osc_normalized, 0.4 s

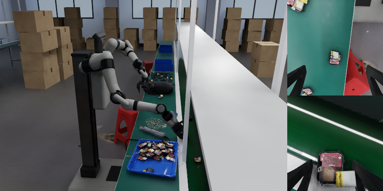R 611 -295 15, 57 25 -79, 40 -92 0, 58. L 299 190 135, 0 2 -100, -100 -3 0, 89. Camera 513 -1747 819, -11 93 -34, 99 12 0

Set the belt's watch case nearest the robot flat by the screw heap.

[0.007, -0.001, 0.013, -0.006, -0.013, -0.006, 0.47, 0.000, 0.000, 0.000, 0.000, 0.000, 0.000, -0.98]
